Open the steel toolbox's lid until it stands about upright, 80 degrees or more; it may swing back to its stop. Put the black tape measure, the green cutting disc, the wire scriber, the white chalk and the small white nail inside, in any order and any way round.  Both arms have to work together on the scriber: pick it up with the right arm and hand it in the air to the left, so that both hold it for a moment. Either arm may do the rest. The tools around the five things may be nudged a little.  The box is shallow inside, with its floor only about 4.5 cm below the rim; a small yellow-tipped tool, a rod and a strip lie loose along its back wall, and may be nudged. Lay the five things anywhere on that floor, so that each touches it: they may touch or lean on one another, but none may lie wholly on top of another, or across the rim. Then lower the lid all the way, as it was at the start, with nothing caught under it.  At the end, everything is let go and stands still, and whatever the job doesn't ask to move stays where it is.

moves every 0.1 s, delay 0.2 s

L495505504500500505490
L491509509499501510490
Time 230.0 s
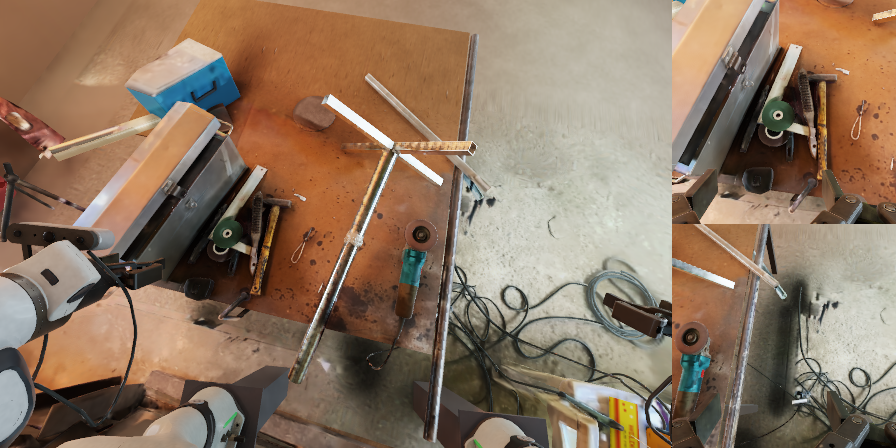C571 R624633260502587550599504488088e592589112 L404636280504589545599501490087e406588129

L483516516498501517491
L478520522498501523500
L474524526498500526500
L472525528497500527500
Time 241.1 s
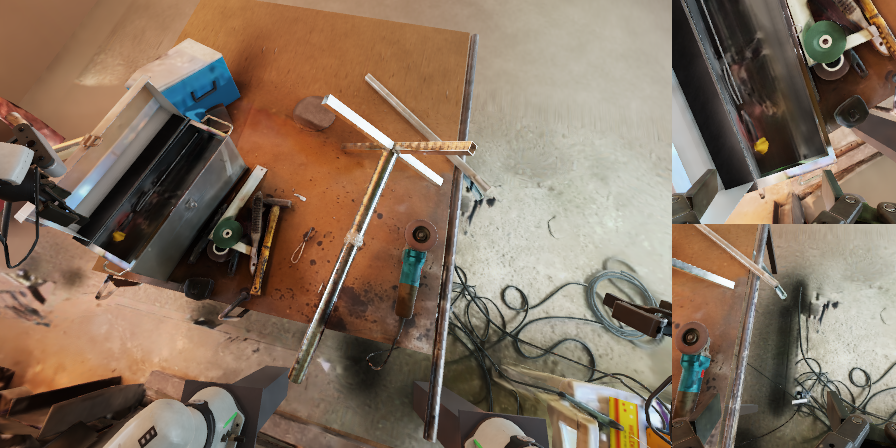C571 R624633260502587550599504488088e592589112 L353649309503600498569497428087e406561204

L535508469503515503500
L535507469503515503500
L534507469503515504500
L533506469503515504500
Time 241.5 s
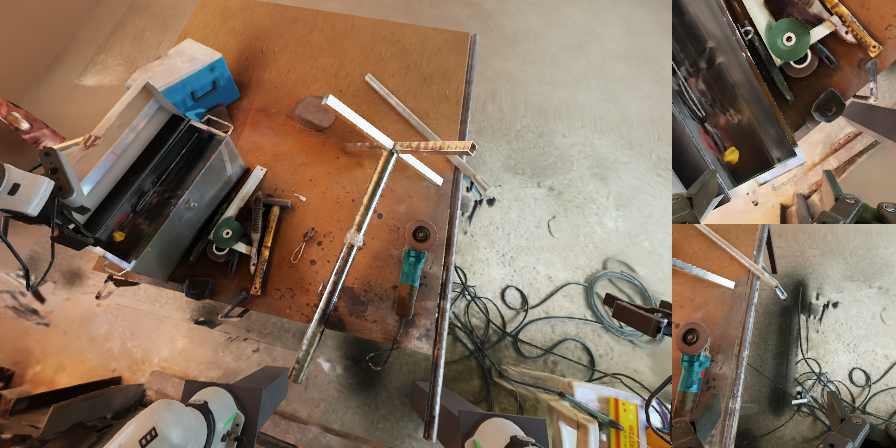C571 R624633260502587550599504488088e592589112 L364652299503600498557496418087e417560195

L533508469503516503500e530508456
L532510469504517503500e526510455
L531515471504519503500
L529520473504521503500
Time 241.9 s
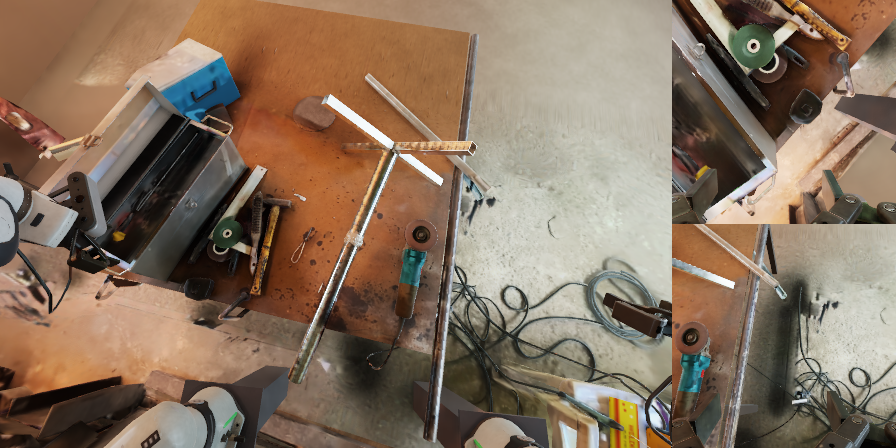C571 R624633260502587550599504488088e592589112 L375654289503600497544496410087e425562184

L525527476504520503500
L522533479504518503500
L516539485503516502500
L511542489503516502500
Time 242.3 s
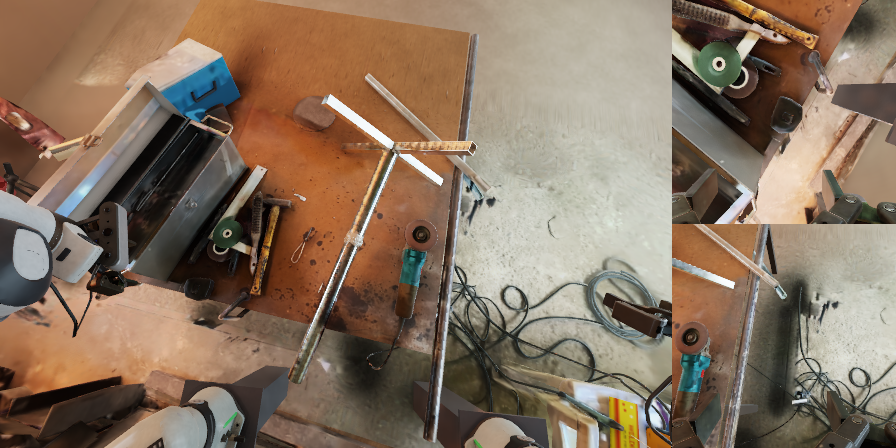C571 R624633260502587550599504488088e592589112 L384660280502600498526497404087e430564174

L506545495503516502500
L502546499503516502500
L501547503503516502500
L500549506502516501500
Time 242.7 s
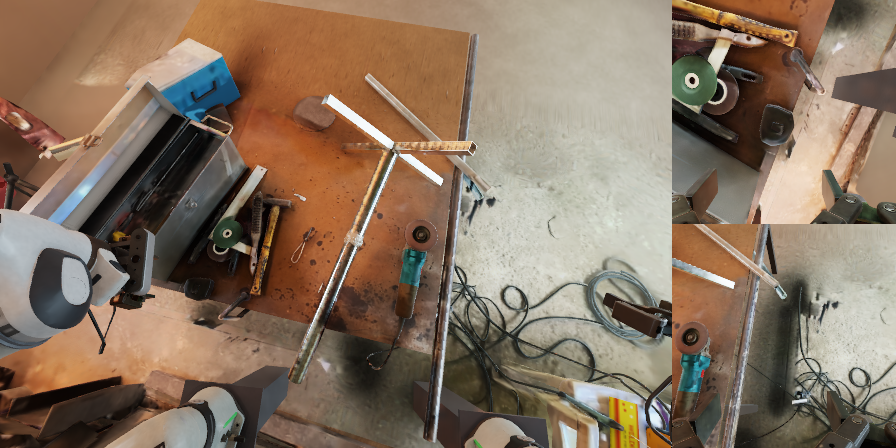C571 R624633260502587550599504488088e592589112 L388673275501600498511498401087e430565171

L500551508501516500500
L500552510500517500500
L500550510500514500500
L500546510500512500500
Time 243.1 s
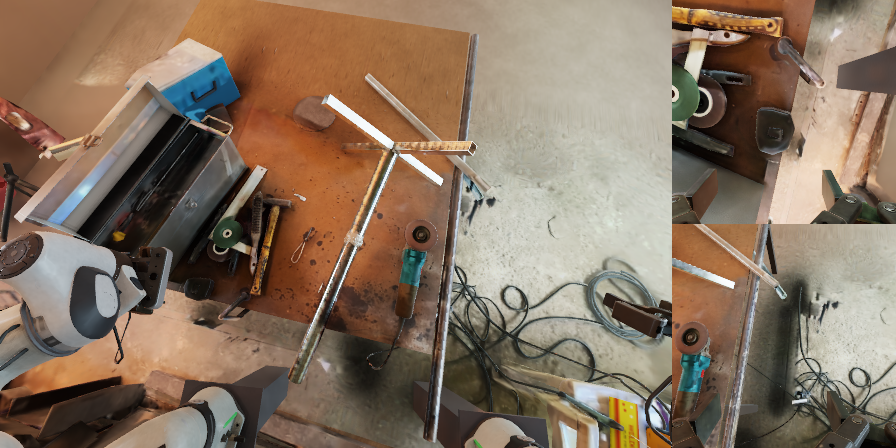C571 R624633260502587550599504488088e592589112 L388687274500600500496500400087e427563174

L500539510500509500500e471492542
L500527510500507501500
L500522509500506501500
L498518509500505502500
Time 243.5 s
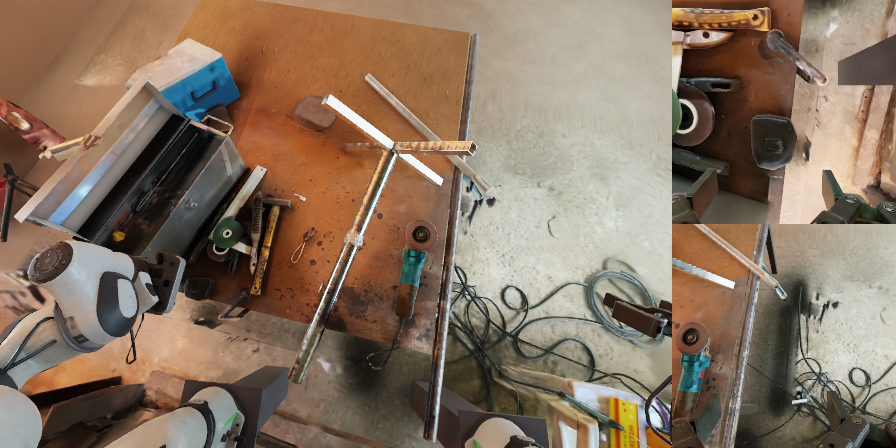C571 R624633260502587550599504488088e592589112 L388699274502600500488500401087e421561184

L497517508500504502500
L497516508500504503500
L497516507500504503500
L497515507500503503500
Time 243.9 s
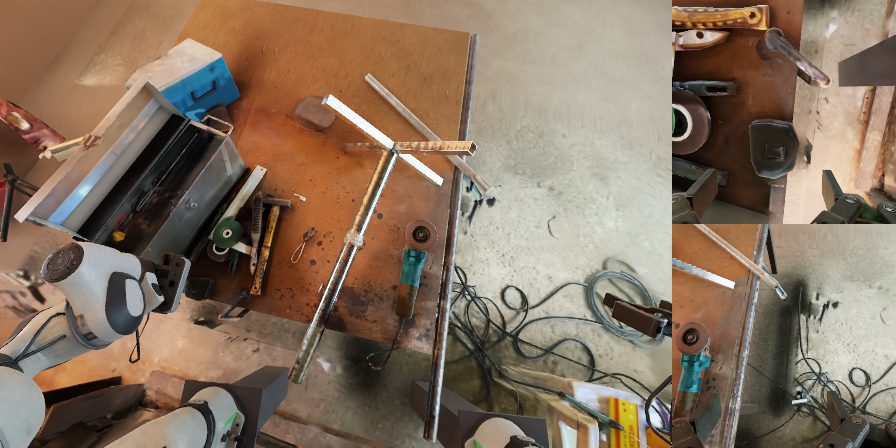C571 R624633260502587550599504488088e592589112 L389703274502600500486500401087e417560189

L498515507501503502500
L498515507501502502500
L498512507501502502500
L498509506500502502500
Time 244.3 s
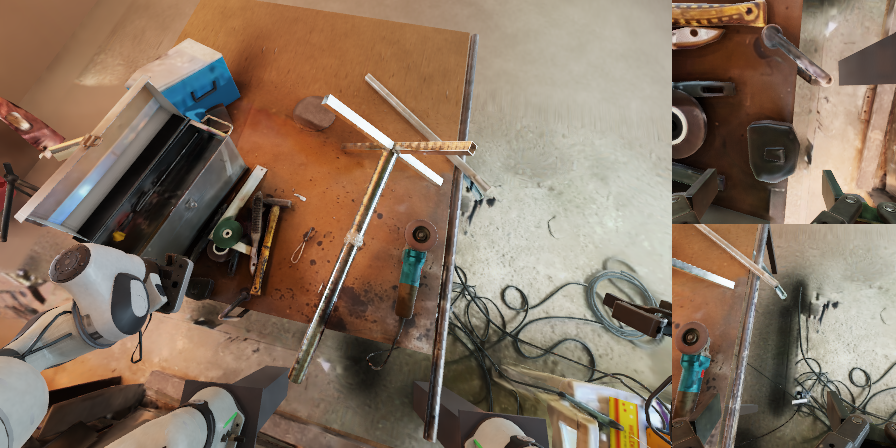C571 R624633260502587550599504488088e592589112 L389706275502600500485500401087e416560192

L497507507500502502500
L497505507500502503500
L497504508501502503500
L497504508501502503500
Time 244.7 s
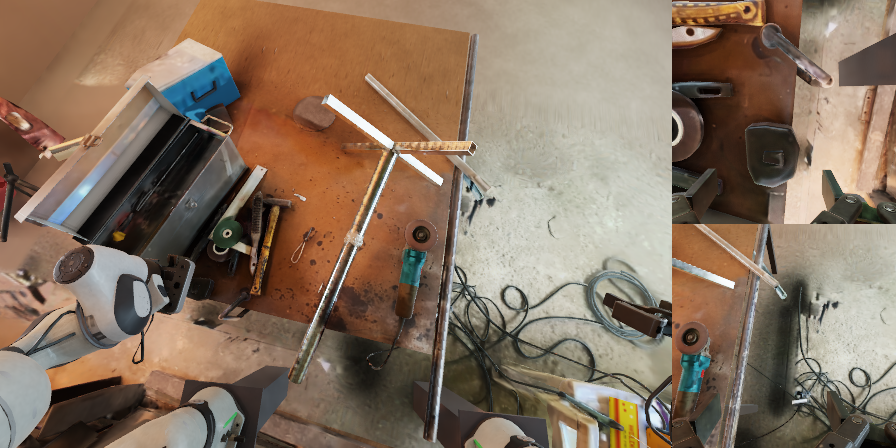C571 R624633260502587550599504488088e592589112 L389708274503600500485500401087e415560194

L498504507
L499504505
L500502504
L500500503
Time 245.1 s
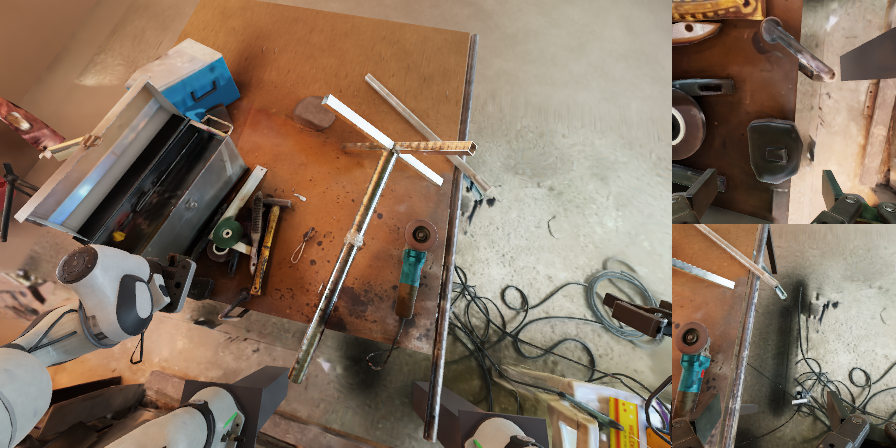C571 R624633260502587550599504488088e592589112 L388709275500600501483501401087e414560195

L500499503
L499498502
hold
hold
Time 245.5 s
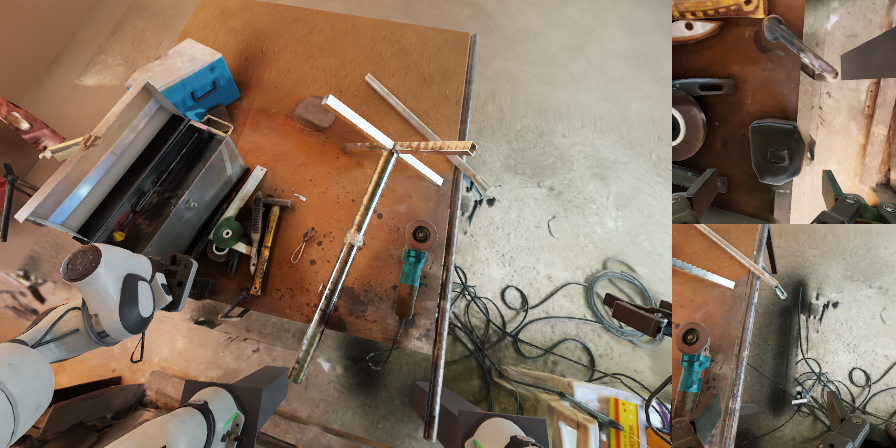C571 R624633260502587550599504488088e592589112 L388710276500600500483500401087e414560196

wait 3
L500508498
L500517498499499500500
L499530497500498500500
L499539498500497499500
L500536497
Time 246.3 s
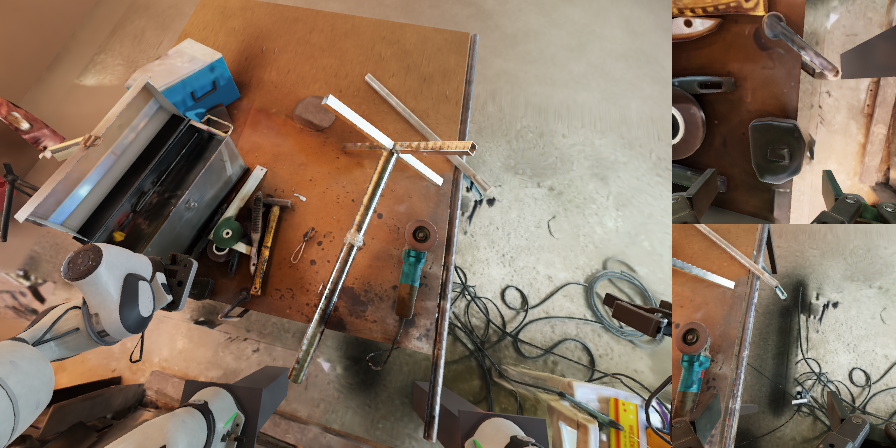C571 R624633260502587550599504488088e592589112 L388711276499600500484500401087e412560198

L501535497
L502530498
L501525500
L500518502
